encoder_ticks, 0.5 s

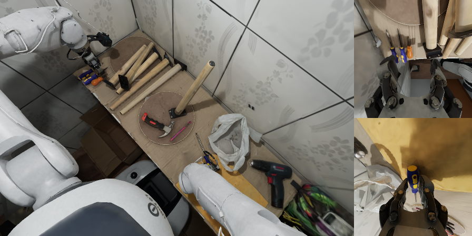R joints -143 101 122 -113 -144 -36 -26, 347 -76 29, 37 -17 -91, -83 38 -41, 29. L joints 95 24 -61 -81 -23 -22 -54, 273 635 131, 0 0 -100, 0 -100 0, 79. Camera 232 30 840, 20 21 -96, 73 -69 0
424,3198,3437,762,408,1640,1754,29,3127,2320,1351,1130,1781,1797,1435,79

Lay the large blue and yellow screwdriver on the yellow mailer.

422,3091,3583,644,590,1465,1765,0,3127,2320,1351,1130,1781,1797,1435,79
